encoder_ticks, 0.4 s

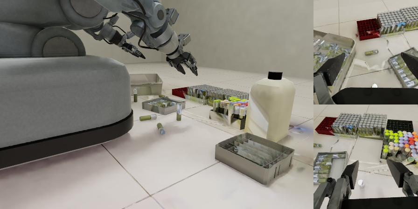R joints -113 70 26 119 10 -15 -1, 285 -194 201, 75 19 -63, 25 -97 1, 55. L joints 114 -74 -29 -124 -8 16 0, 302 206 236, 80 -13 -58, -18 -98 -2, 101. Camera -275 -802 310, 53 80 -28, 83 -55 0
764,2842,2342,3403,2164,1881,2042,55,3345,1206,1713,642,1952,2235,2047,101

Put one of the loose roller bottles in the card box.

814,2813,2295,3313,2135,1894,2000,50,3345,1206,1713,642,1952,2235,2047,101
